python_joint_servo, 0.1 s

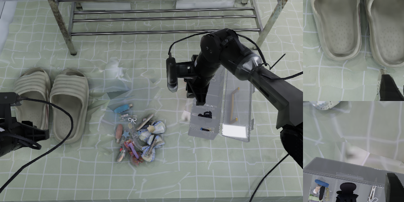R joints 27 120 -100 8 69 -65, 379 -65 88, 5 13 -99, 100 3 5, 14. L joints 21 56 -39 -16 48 24, 237 336 168, 51 0 -86, 2 -100 1, 20. Camera 9 49 761, 45 0 -89, -1 -100 0
right.servo_j([0.479, 2.088, -1.743, 0.143, 1.200, -1.139])
right.gripper.move(0.014)
left.servo_j([0.360, 0.969, -0.681, -0.280, 0.846, 0.412])
left.gripper.move(0.020)

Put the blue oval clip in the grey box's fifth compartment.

right.servo_j([0.545, 2.143, -1.849, 0.194, 1.196, -1.208])
right.gripper.move(0.018)
left.gripper.move(0.019)
